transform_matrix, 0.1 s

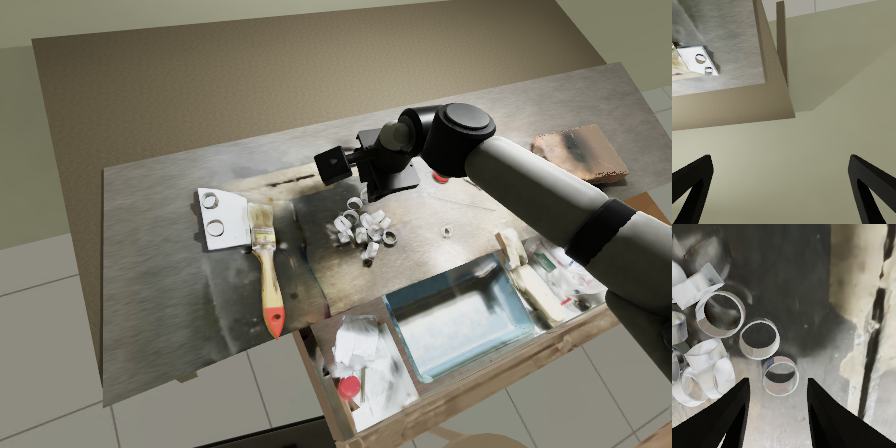R 540 -207 36, 0 1 -100, 99 10 1, 35. L 282 244 336, 58 2 -82, 1 100 3, 89. Camera 248 45 579, 38 -29 -88, -22 -95 22
right matrix: -0.101 0.995 0.005 0.540 0.995 0.101 0.006 -0.207 0.006 0.005 -1.000 0.036; gripper: 0.035
left matrix: -0.816 0.010 0.578 0.282 0.023 1.000 0.015 0.244 -0.577 0.026 -0.816 0.336; gripper: 0.089

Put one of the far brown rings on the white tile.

right matrix: -0.098 0.995 0.006 0.542 0.995 0.098 0.005 -0.208 0.005 0.006 -1.000 0.030
left matrix: -0.816 0.009 0.578 0.281 0.022 1.000 0.015 0.243 -0.578 0.025 -0.816 0.335
